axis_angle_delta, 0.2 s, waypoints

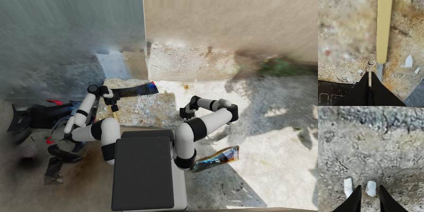R 325 -252 17, 0 0 -100, 8 100 0, 21. L 421 268 85, 0 3 -100, -33 94 3, 3. Camera -180 -23 1201, 46 -3 -89, -4 -100 1

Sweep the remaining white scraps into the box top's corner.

right position: 0.0 0.0 0.0; gripper: 2.2
left position: 0.0 0.0 0.0; gripper: 0.4
